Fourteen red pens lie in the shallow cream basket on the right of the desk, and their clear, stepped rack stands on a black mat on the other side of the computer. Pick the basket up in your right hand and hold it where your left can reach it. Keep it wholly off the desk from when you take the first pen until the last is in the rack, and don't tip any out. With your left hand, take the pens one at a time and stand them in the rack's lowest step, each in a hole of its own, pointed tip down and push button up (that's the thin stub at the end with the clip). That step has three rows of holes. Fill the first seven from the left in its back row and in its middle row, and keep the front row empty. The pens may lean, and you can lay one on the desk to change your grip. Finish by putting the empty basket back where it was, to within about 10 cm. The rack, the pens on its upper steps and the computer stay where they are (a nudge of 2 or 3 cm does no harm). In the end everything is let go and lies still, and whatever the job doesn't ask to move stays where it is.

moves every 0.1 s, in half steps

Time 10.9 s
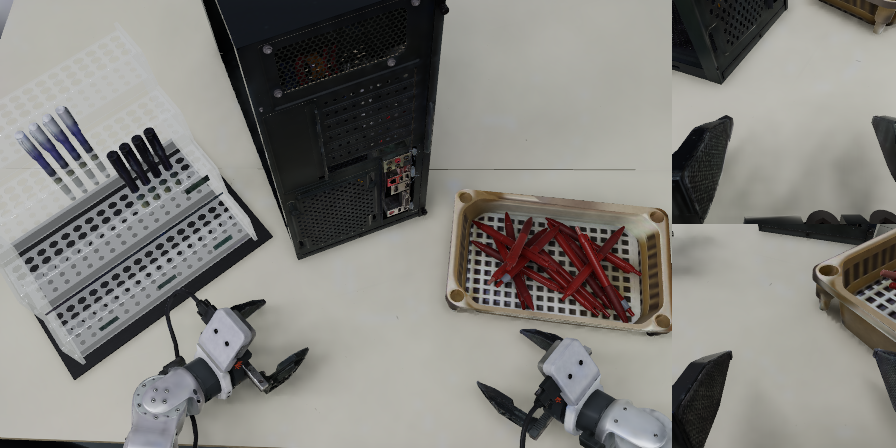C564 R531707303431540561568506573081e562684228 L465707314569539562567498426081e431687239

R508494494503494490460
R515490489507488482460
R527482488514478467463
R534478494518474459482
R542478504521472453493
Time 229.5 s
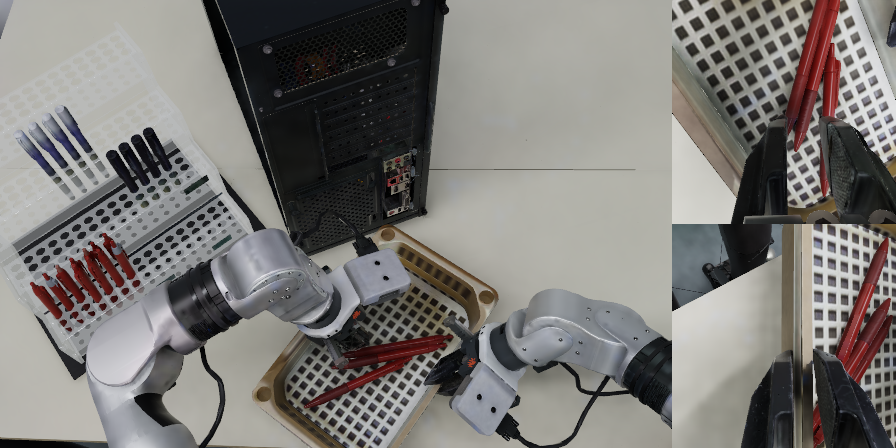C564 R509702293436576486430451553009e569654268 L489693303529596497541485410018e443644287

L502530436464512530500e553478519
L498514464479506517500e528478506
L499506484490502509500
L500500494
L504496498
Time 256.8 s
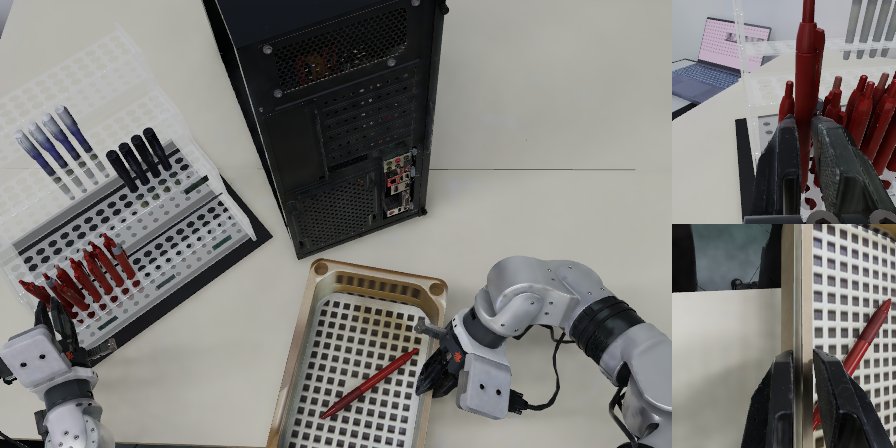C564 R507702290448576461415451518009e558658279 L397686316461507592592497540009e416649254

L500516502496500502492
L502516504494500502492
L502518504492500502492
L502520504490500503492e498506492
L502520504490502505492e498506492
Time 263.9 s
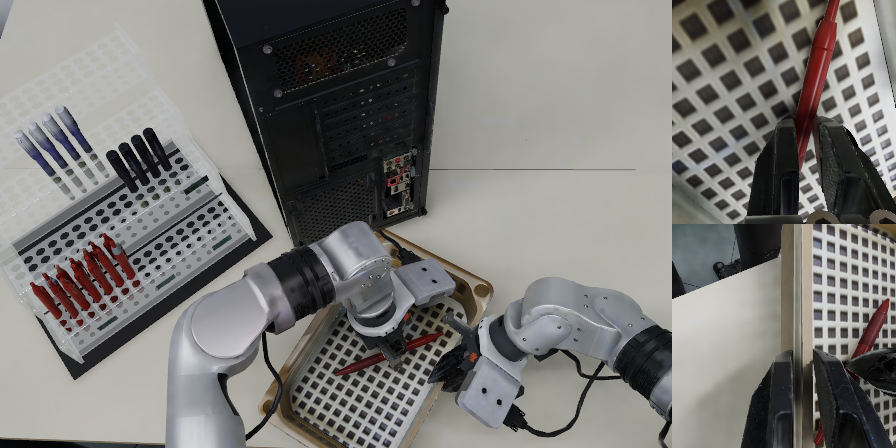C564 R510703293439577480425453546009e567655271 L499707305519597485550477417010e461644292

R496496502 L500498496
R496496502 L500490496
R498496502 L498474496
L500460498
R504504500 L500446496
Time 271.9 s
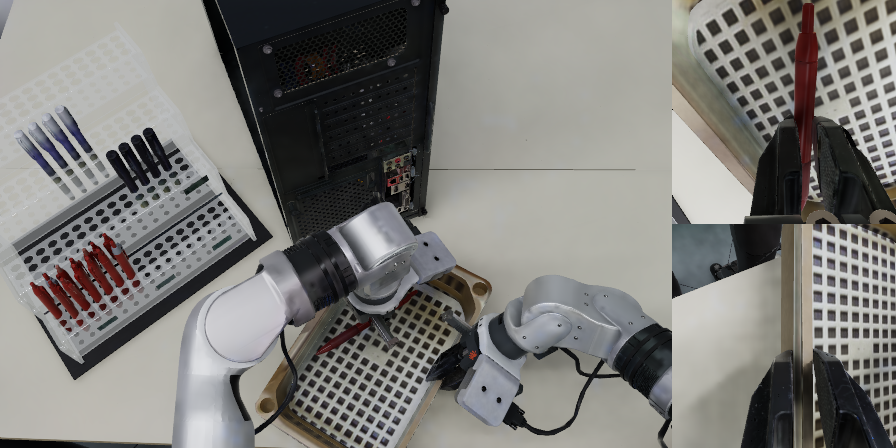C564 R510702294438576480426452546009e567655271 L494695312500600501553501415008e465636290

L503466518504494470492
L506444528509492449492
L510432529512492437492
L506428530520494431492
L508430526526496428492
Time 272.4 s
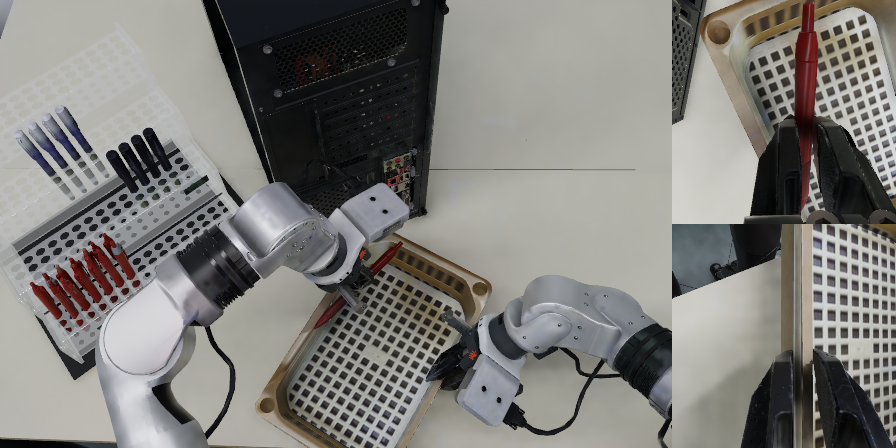C564 R510702294438576480426452546009e567655271 L491683320537592514560488421008e446635286

L501434518536496430492
L497438514540492432492
L477444513544482437492
L467446514547476441492e417546411
L447452513549468447492e430532398
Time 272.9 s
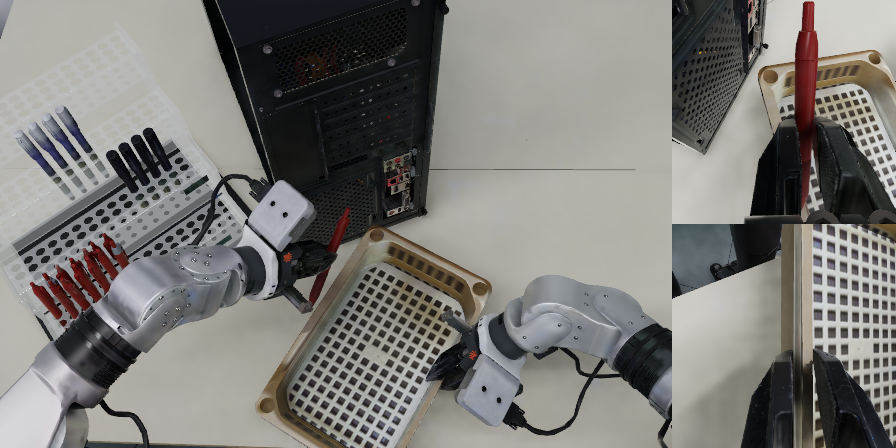C564 R510702294438576480426452546009e567655271 L481676324566560545567480428008e423642269

L431448514553460451492
L406448508558456459492
L388464497554454463492
L369474482552450473492
L358482470549446483492
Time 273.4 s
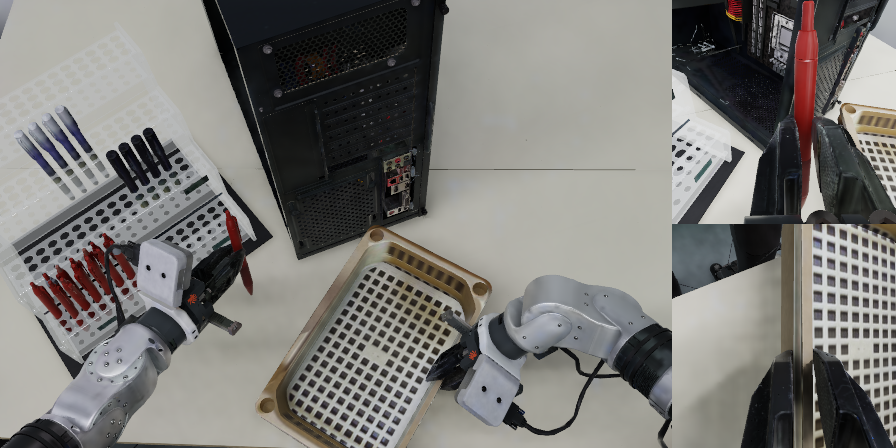C564 R510702294438576480426452546009e567655271 L453673325549522584587483454008e417639250

L349490455542442496492
L343496447534438504492
L338500439527432510492
L336502434523428513492
L342510431517426511492
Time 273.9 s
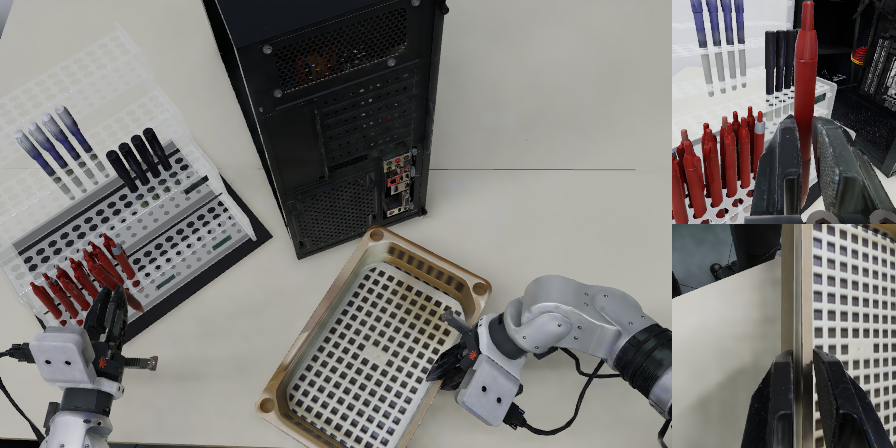C564 R510702294438576480426452546009e567655271 L419673314502501600600494498008e416640247

L342518433513428509492
L368522470506446508492
L386528503502462506492
L424520508498478504492
L456514499496488504492
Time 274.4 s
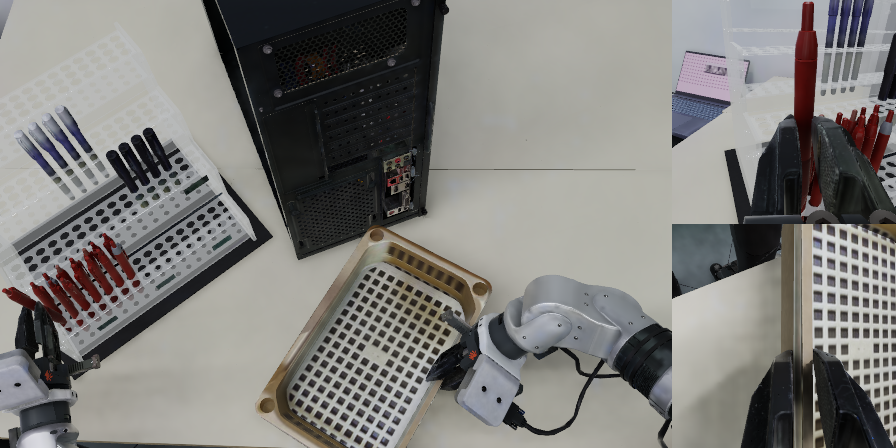C564 R510702294438576480426452546009e567655271 L398677311473494596596496527008e415647248

L479506489494494502492
L487508489494496502492
L491508490494496502492
L491508490494496502492
L493506490
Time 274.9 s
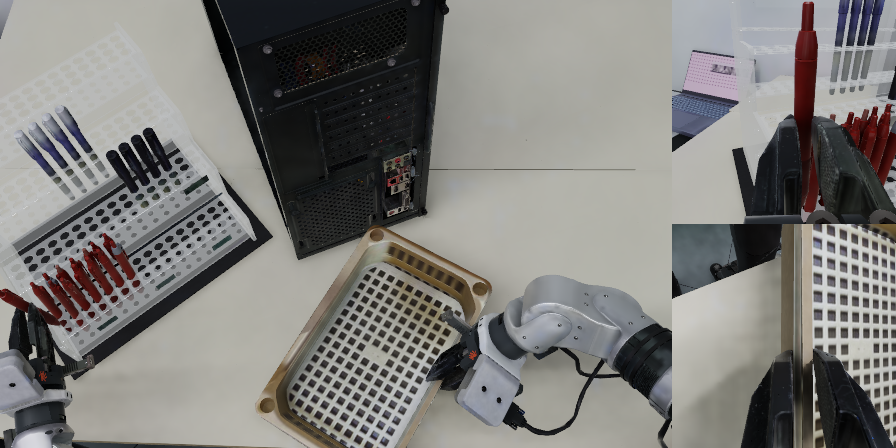C564 R510702294438576480426452546009e567655271 L396677311471495595596497529008e415647248

L498504494
L498504496
hold
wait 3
L498502504
L495504510500502498492
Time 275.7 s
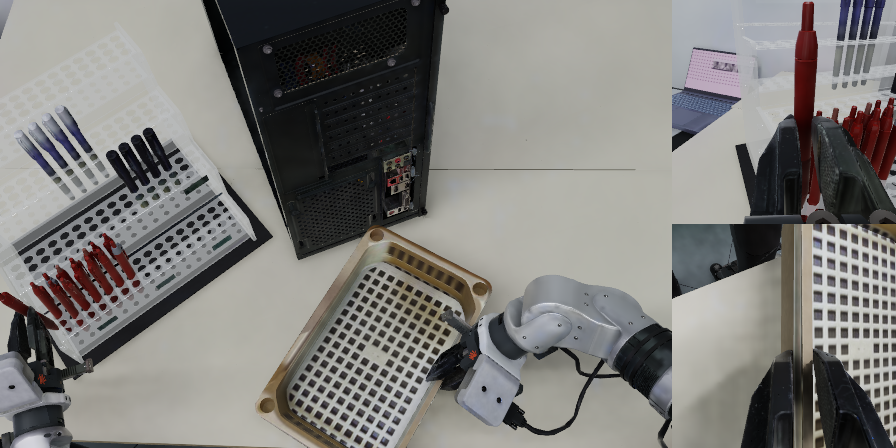C564 R510702294438576480426452546009e567655271 L396678310471497596596498529008e415647248

L491504515
L493502512
L493502510
L495506512
L495504510
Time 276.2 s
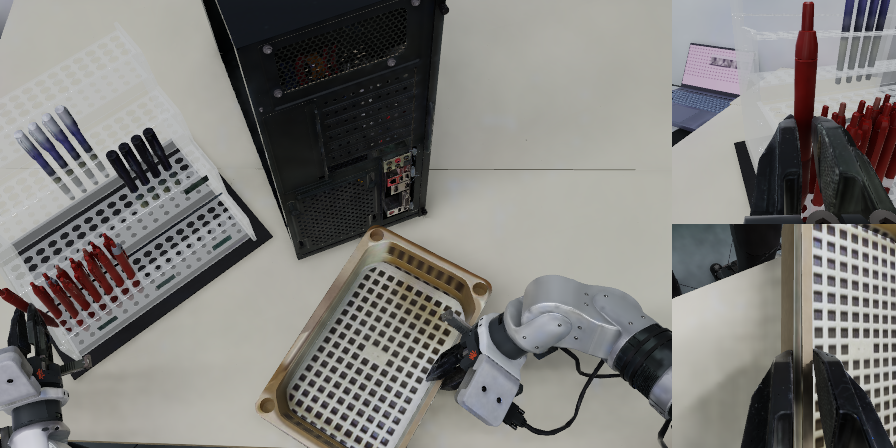C564 R510702294438576480426452546009e567655271 L394680312471498596596497528008e415649248

L496504508
L498508506
L498510504
L498510504
L500510504e497520486
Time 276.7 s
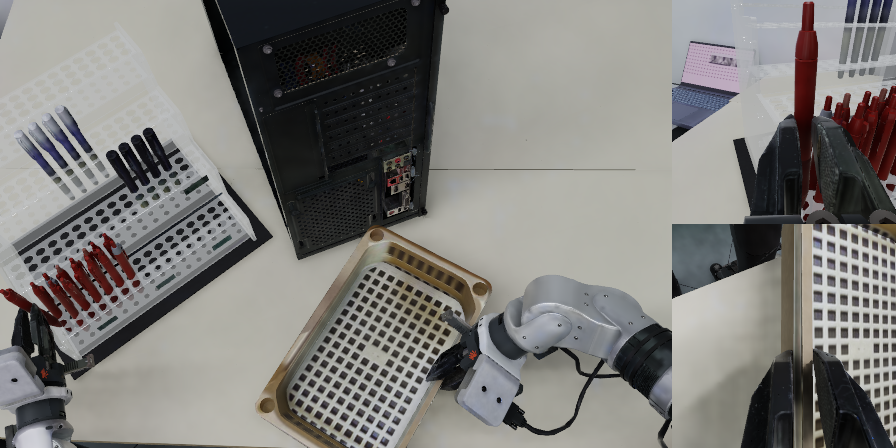C564 R510702294438576480426452546009e567655271 L394683313471498596596497529008e415652248

L500508504e499520484
L503502510
L501504512
L502506508
L502508508
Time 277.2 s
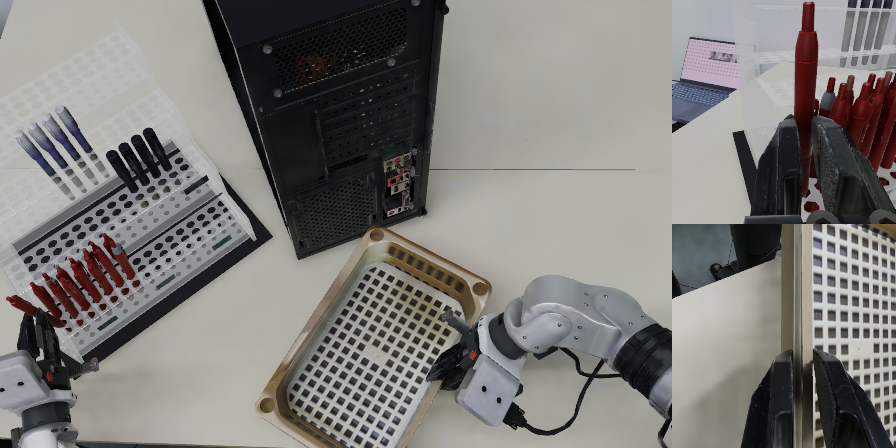C564 R510702294438576480426452546009e567655271 L394686313471498596596497529008e415655246

L503508510500502500492
L502508508
L502508508496502502492e499510488
L502510508496500502492e499510486
L503504512496500502492
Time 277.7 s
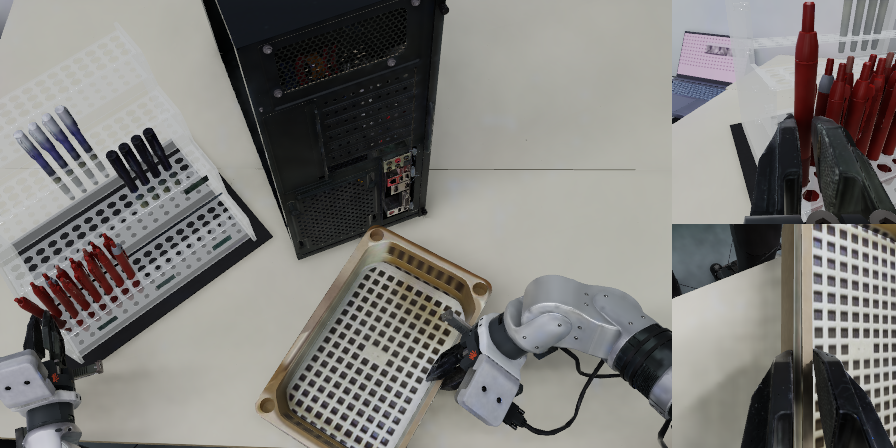C564 R510702294438576480426452546009e567655271 L394689313472501596596499528008e415657245

L501508512
L503508510496502502492
L500504508
L502506508496502502492
L502508508494500502492
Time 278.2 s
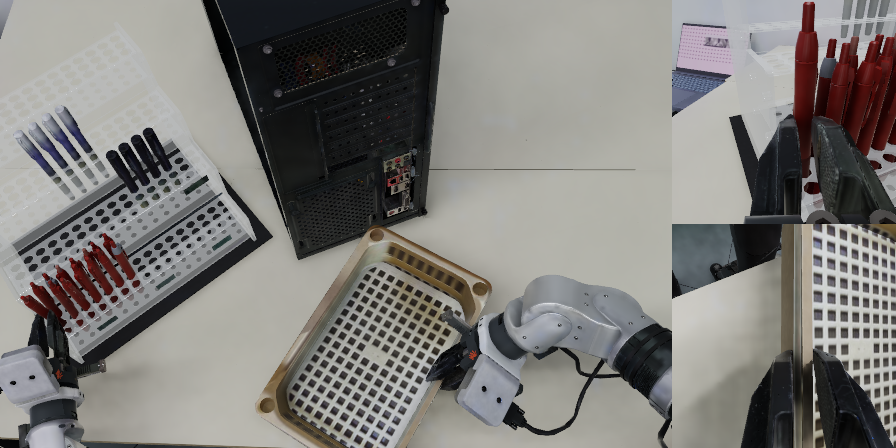C564 R510702294438576480426452546009e567655271 L394692314472505596596501528008e415659245

L502510508494500502492
L502510506
L500508504
L502510504
L502502504e501510490
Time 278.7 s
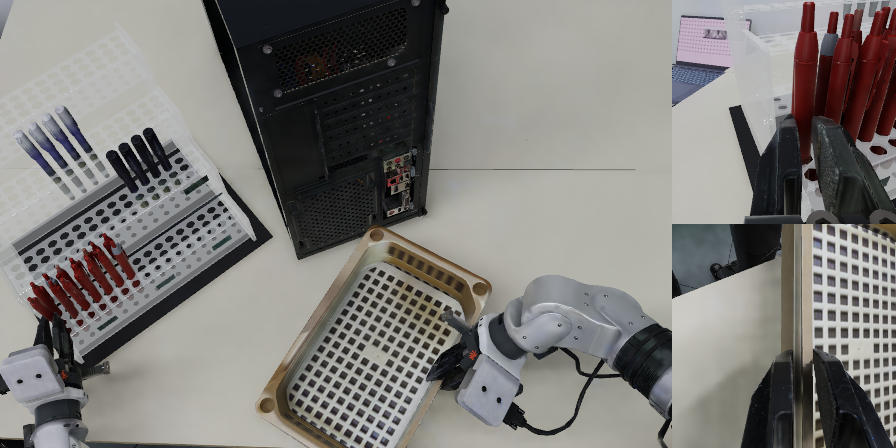C564 R510702294438576480426452546009e567655271 L395696314472508596596502528008e415660245

L502498504e499506490
L502492506
L500490508
L500492506
L500494504
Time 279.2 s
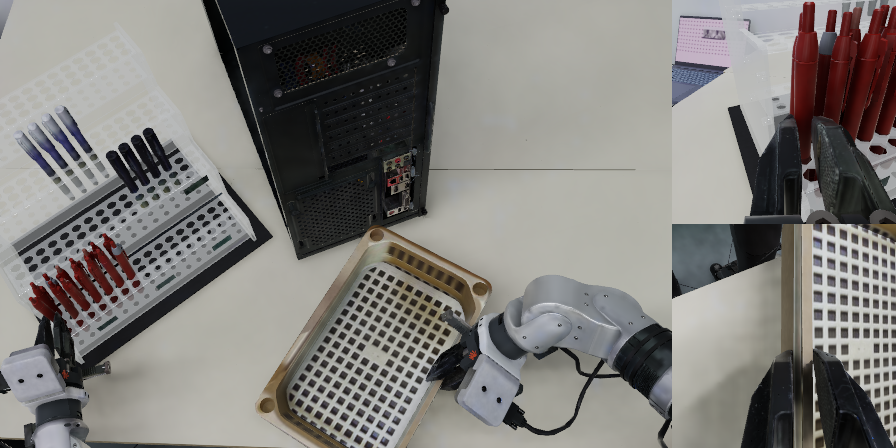C564 R510702294438576480426452546009e567655271 L395696315472507596596502528008e415661244

L500496502
L500496502
L500496502
hold
hold
L500498500500500500514
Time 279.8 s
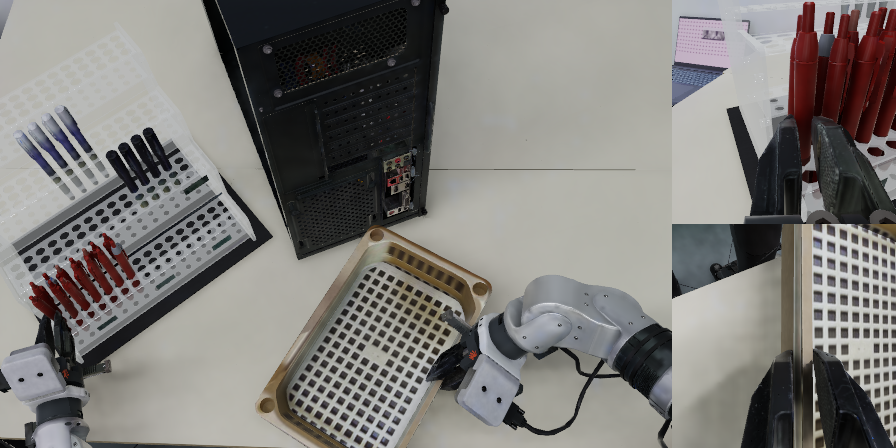C564 R510702294438576480426452546009e567655271 L395695315472507596596502527009e415661244

L500498500500500500510
L500500500498500500507
hold
L500504498
L500506498
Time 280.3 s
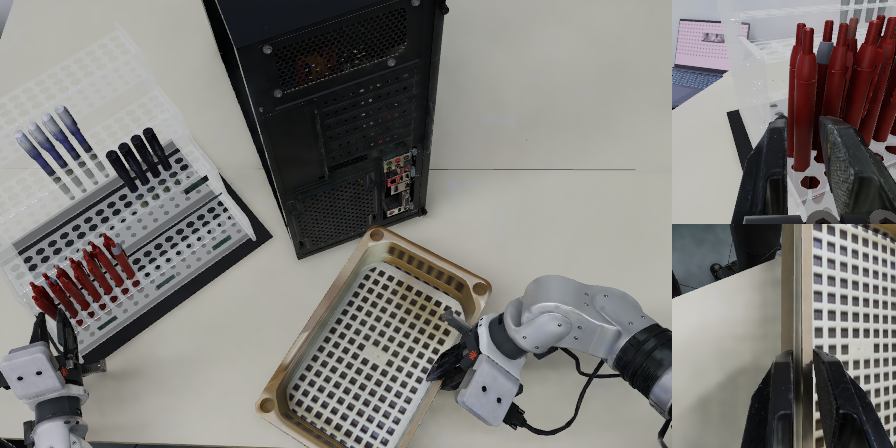C564 R510702294438576480426452546009e567655271 L395694315473506596596502527018e415660244

L505502480
L510500463
L515490443
L520480435
L518472427
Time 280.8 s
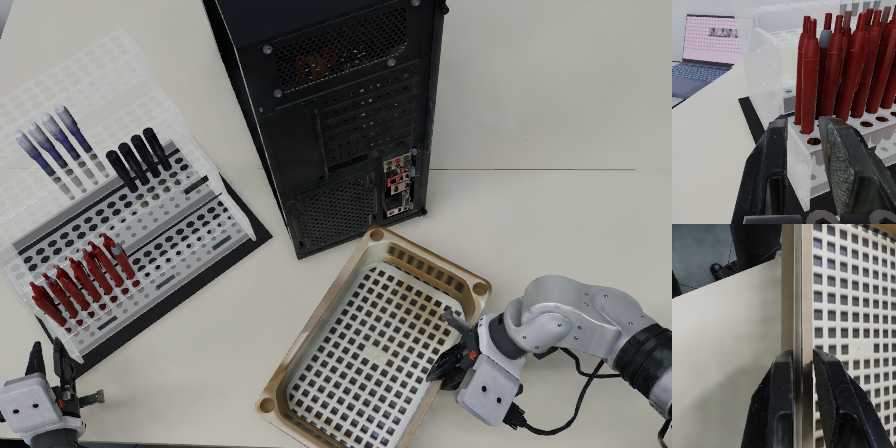C564 R510702294438576480426452546009e567655271 L396693304472509595596504528018e414655241

L518464429
L514466439
L513472447
L506486468
L505494484e501496486
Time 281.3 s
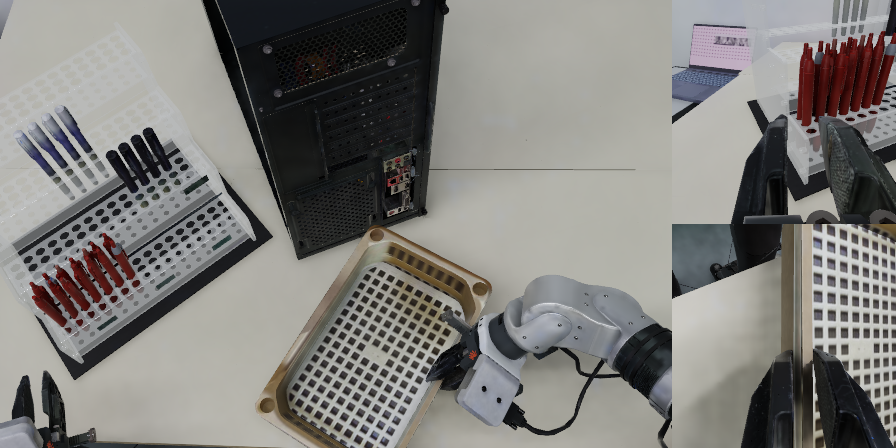C564 R510702294438576480426452546009e567655271 L398687294472506596596503528018e414649239

L502502492e499502488
hold
hold
L500506498
L500508496
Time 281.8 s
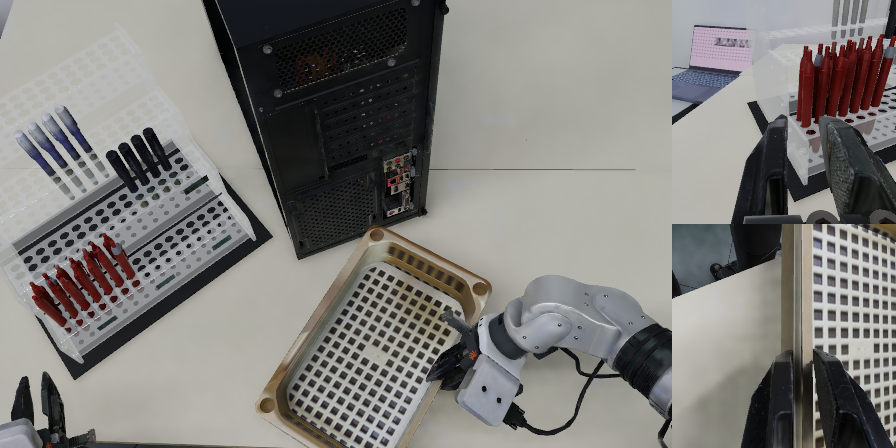C564 R510702294438576480426452546009e567655271 L398686294472506596596503528018e414649238

L500506496
L498504496
hold
hold
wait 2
R510502503500508500493
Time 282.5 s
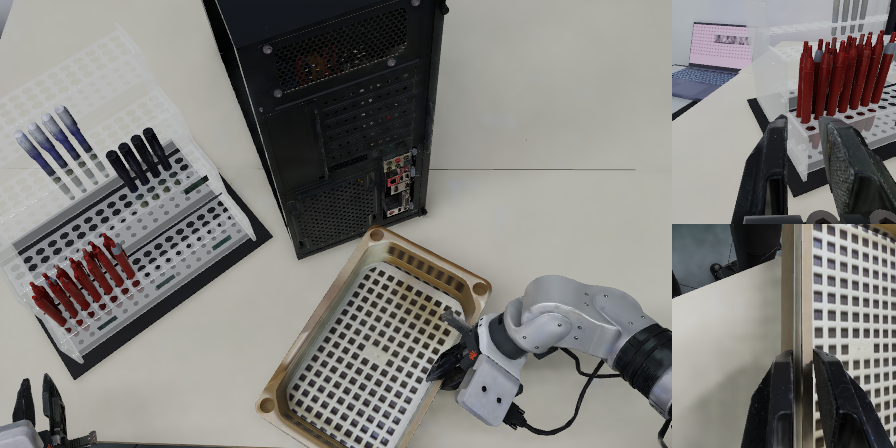C564 R510702294438576481426452547009e567655270 L398687293472507596596503528018e414649238

R520502505502514500493
R537504510502526502493
R545504511502532502493
R553504517502538502493
R553502519502540502493
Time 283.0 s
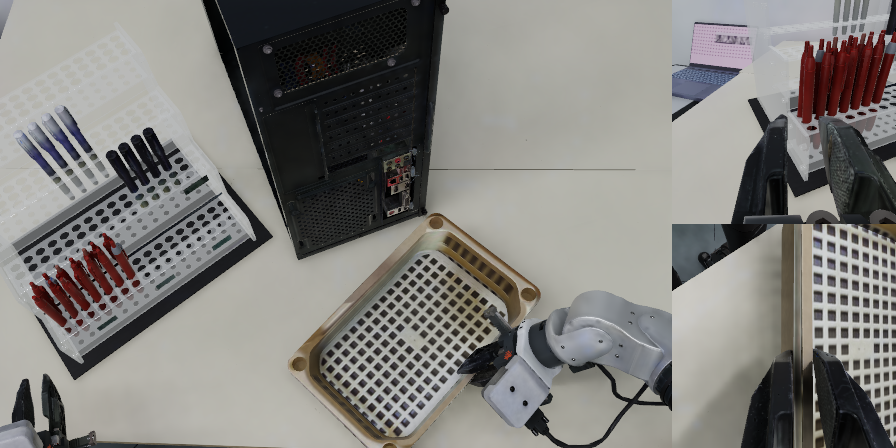C564 R520703296436576496439452562009e572652263 L398687293472507596596503528018e414649238

R553502521502542502493
R551502523502544502493
R550502525500544504493
R550502527500544504493
R552502529500544504493
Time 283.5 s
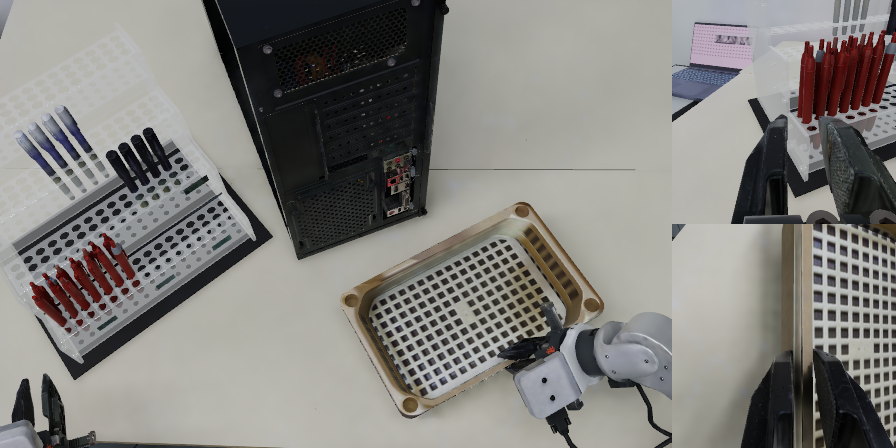C564 R532704301437576517462451579009e576648256 L398687293472507596596503528018e414649238

R554504531502546502493
R554506533500546500493
R554508535500546500493
R548508537500546502493
R548508539500546500493
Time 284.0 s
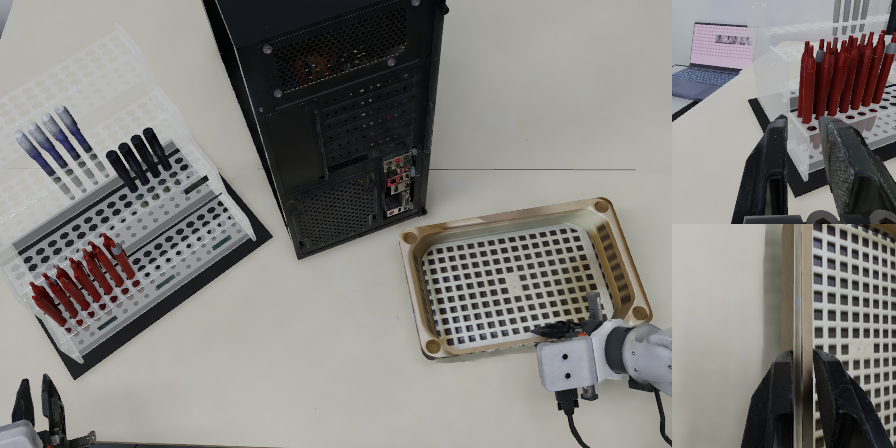C564 R542705309445575538491450586009e576647253 L398687293472507596596503528018e414649238

R543510544500546500493
R539512544498544500493
R526528535498534500493
R518542525500522500493
R511538511500512498493
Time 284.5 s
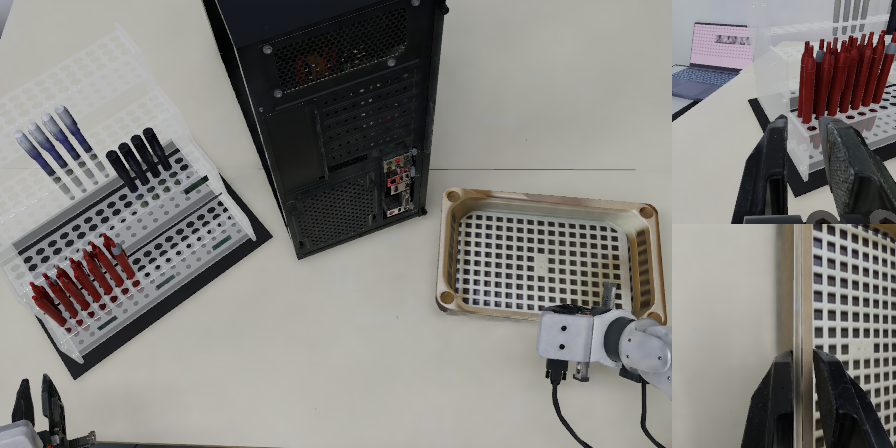C564 R547710317455574549513451586009e576650255 L398687293472507596596503528018e414649238

R516526505500508496493
R512514501
R508510500
R506508498
R504508496
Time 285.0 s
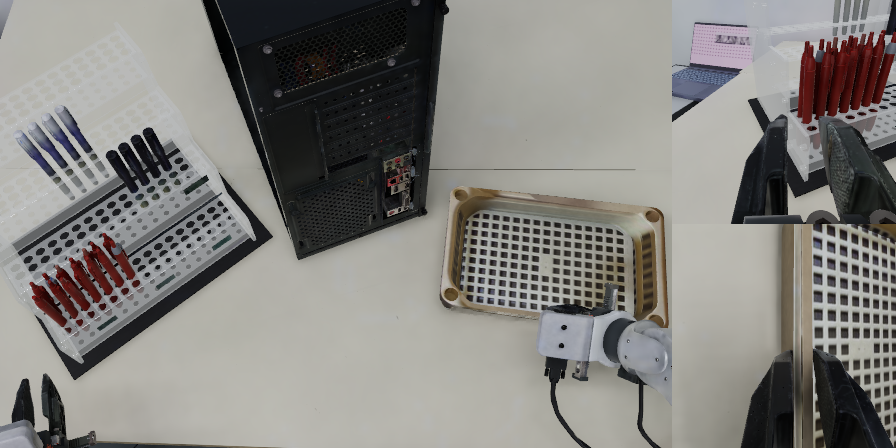C564 R548711317457574551515450585009e576651255 L398687293472507596596503528018e414649238

R504508496
R504506496
R502506496
R502504498
R502504498
R502504498e502508494
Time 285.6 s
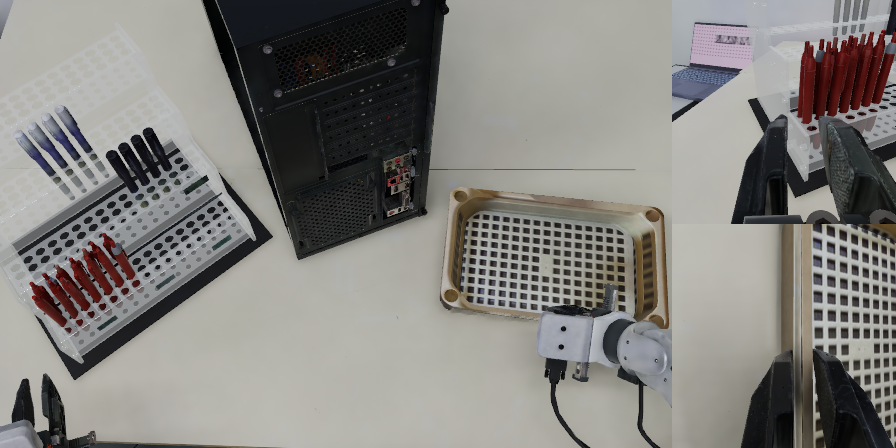C564 R548712317457574551514449585009e576651255 L398687293472507596596503528018e414649238

R502504498
hold
hold
hold
hold
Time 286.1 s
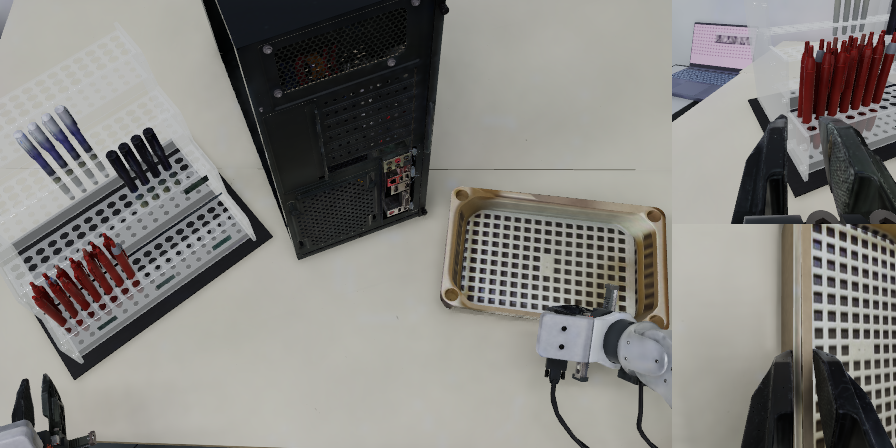C564 R549712317457574552515449585009e576652255 L398687293472507596596503528018e414649238

R500502498500500498525
R500502498500500500526
R498498500500498500519
R494490504
R496492506
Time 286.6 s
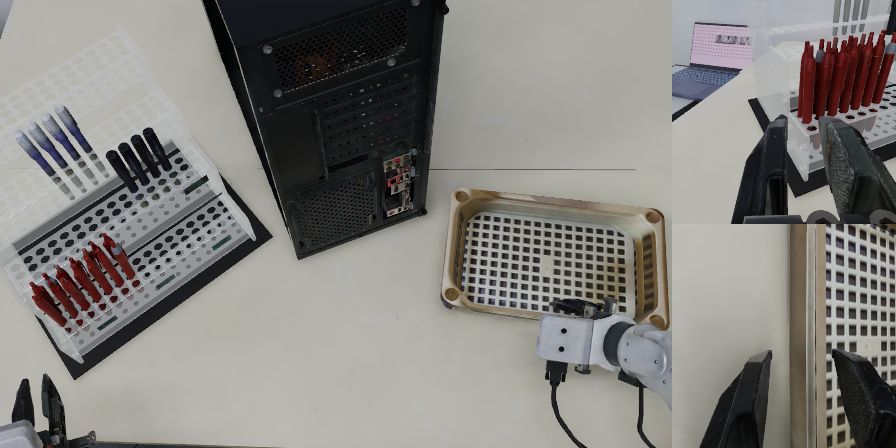C564 R549713316458576550514451586033e576652254 L398687293472507596596503528018e414649238

R498494504
R500494504
R508482494
R517472485
R520458467
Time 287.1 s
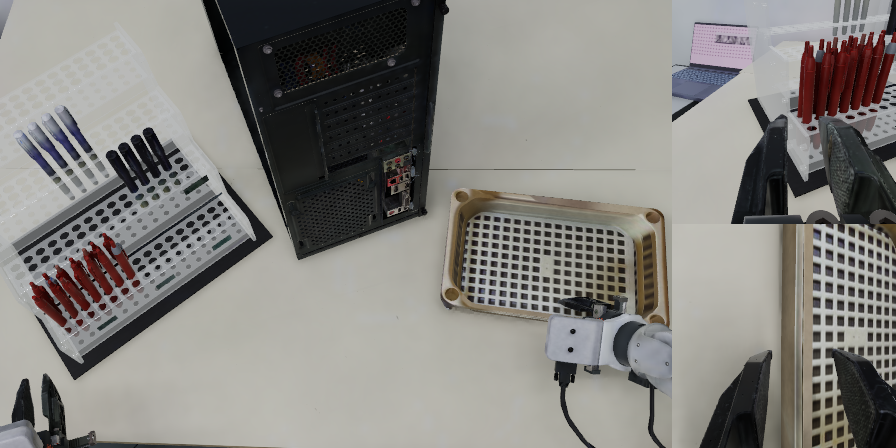C564 R552709315459576551513449585033e576649252 L398687293472507596596503528018e414649238

R517452455
R519448447
R509452441498498506500
R505462446
R501470454
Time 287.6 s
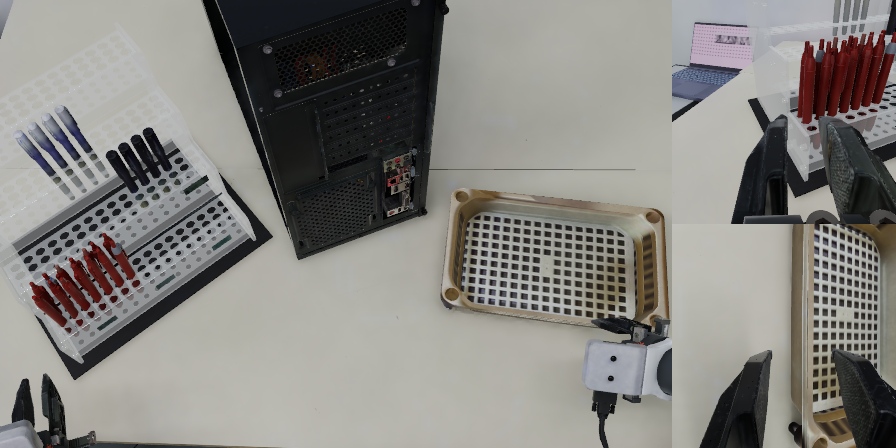C564 R557698305459575552513449585033e576637243 L398687293472507596596503528018e414649238

R498486470
R499498484
R500506492
R504506494
R504506494
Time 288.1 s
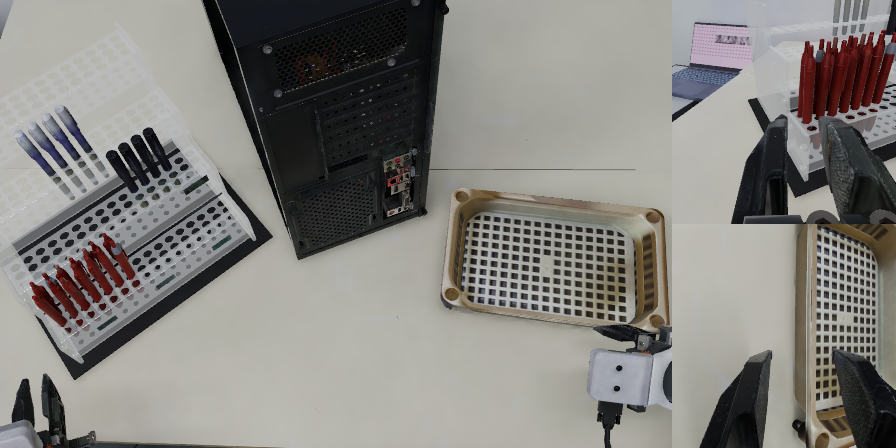C564 R556696303457574551513449585033e576635242 L398687293472507596596503528018e414649238

R504506494
R504504496
R502504496
hold
hold
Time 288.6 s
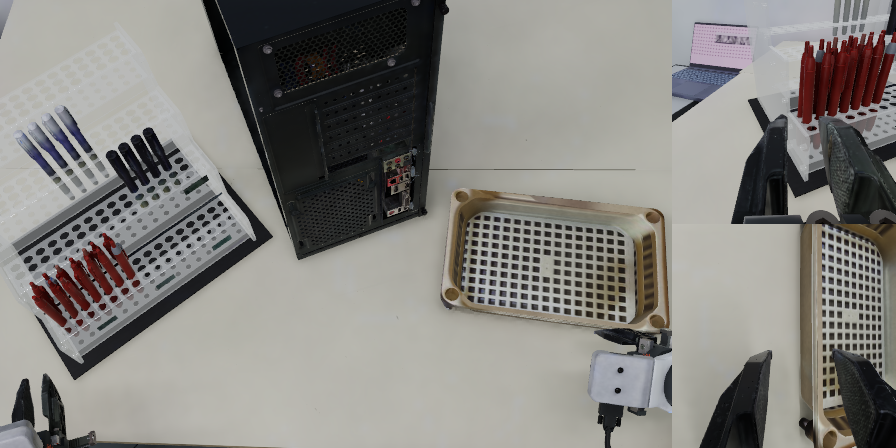C564 R556697302457575551514450586033e576635241 L398687293472507596596503528018e414649238

hold
hold
hold
hold
hold
